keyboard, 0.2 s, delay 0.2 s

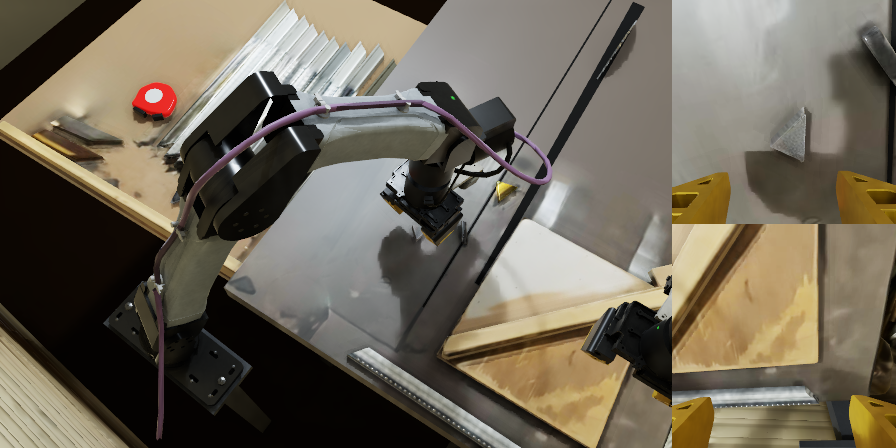R 331 669 126, 0 100 -2, 81 -1 -59, 65. L 116 773 365, 1 100 -3, 69 -3 -72, 50. Camera 817, -1 91 42, 100 1 0

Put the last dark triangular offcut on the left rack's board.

L> f6
